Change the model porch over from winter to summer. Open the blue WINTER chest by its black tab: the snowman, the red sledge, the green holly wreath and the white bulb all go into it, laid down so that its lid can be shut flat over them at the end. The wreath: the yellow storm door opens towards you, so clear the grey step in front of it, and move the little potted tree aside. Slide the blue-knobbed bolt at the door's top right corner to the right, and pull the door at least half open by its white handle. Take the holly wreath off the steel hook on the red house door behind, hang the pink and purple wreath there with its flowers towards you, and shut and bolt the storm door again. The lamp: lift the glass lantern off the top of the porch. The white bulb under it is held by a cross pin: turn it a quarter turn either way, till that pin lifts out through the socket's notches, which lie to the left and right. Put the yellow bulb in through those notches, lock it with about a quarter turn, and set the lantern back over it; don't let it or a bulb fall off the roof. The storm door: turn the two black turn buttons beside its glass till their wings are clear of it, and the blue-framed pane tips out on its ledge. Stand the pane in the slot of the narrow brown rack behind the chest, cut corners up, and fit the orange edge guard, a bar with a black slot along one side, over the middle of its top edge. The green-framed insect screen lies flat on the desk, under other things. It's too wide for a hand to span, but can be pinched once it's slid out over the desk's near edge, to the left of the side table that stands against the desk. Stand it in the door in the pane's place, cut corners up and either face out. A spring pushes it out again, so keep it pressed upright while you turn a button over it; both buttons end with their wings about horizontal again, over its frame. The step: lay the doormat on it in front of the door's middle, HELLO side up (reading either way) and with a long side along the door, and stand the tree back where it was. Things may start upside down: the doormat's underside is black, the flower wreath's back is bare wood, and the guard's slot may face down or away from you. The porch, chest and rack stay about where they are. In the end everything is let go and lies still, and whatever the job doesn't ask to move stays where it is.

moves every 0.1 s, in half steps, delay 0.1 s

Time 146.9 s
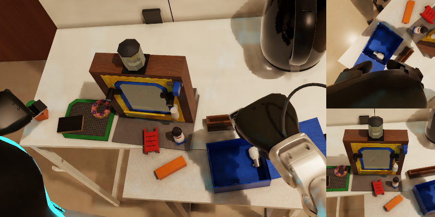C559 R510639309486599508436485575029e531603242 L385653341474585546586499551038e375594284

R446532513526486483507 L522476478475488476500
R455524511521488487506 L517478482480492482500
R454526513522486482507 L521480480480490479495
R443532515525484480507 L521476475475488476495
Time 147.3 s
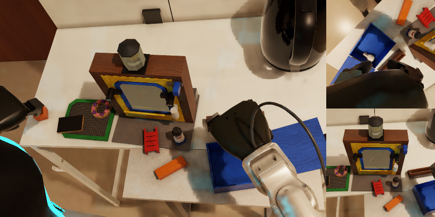C559 R502644312493598519430481569031e529611243 L388650337481593533582497556037e375590281

R452526512520488486507 L519478483481492480500
R451528509521486484507 L523478481480492479500
R442532513526484483506 L522474478476488477500
R450524511522486485506 L519478483481490480500
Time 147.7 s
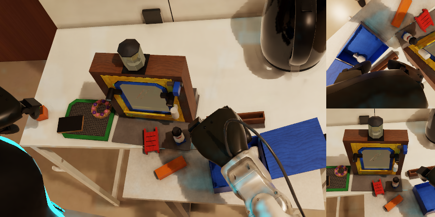C559 R493649315499594533423478561034e526619245 L389645333490598518577497563035e374587279

R451526509523486483505 L522478482481492477500
R443530511526484483505 L522474478476490477500
R451522509521486487505 L516476484483492481500
R457522507518486485505 L519474483480490479495
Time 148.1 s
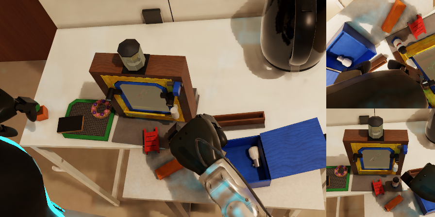C559 R485654317504589545418477552034e521627248 L391642330500600505572497569035e374584276

R455520506519486488505 L521474480478490478495
R458518506517488491505 L516474484483490481500
R475510499508492493505 L519476483483492481500
R483502497504494498505 L519476483481492480500
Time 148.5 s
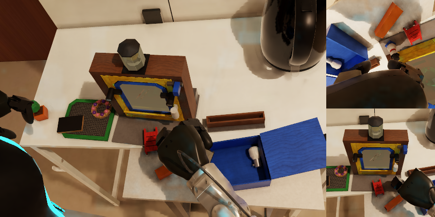C559 R481657318508585552414479547034e518631249 L393638326509599493567499574031e375583274

R486496496502494501505 L518476485481490480500
R487498495502496501505 L515482490490494485500
R486496496502496501505 L513484494491496488500
R486496496502496501505 L511484493491496488500
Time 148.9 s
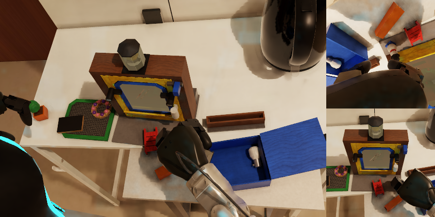C559 R480657318508585552414479547034e518631249 L394636324518597485563501577031e375581273

R489496496 L511484493491496488500
R492498498 L509482492491494488500
R496498500 L511482493491494488500
L510486494493496492500
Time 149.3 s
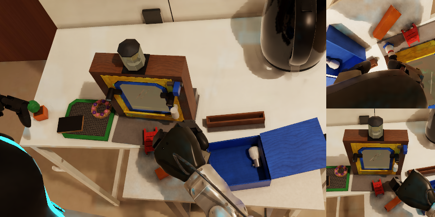C559 R479657318507585553413479545034e518631249 L395634322525595479560502580031e375581272

L510490499497500494500
L506494501
L505494503
L505494503
